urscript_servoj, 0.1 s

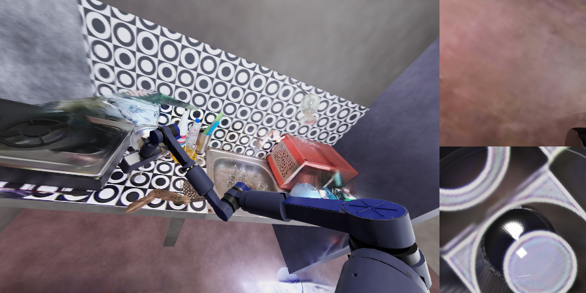R joints -22 90 73 -72 12 86 0, 763 -176 82, 38 13 -91, 30 -95 -1, 70. L joints 74 89 -78 -82 10 46 -18, 389 426 -244, 42 1 -91, 1 -100 0, 82. Base. Head -41 44. Camera 243 -38 685, 51 -64 -58, -58 -75 32
servoj([-0.3759, 1.5631, 1.2667, -1.2547, 0.2172, 1.5017, 0.0004]) # right
rq_move(38) # right
servoj([1.2839, 1.5571, -1.3536, -1.4357, 0.1716, 0.8090, -0.3064]) # left
rq_move(0) # left
set_base([0.000, 0.000, 0.0000])
set_head([-0.7194, 0.7604])

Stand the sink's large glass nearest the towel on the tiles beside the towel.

servoj([-0.3805, 1.5631, 1.2667, -1.2520, 0.2167, 1.4971, 0.0000]) # right
rq_move(79) # right
set_base([0.000, 0.000, 0.0002])
set_head([-0.7179, 0.7587])
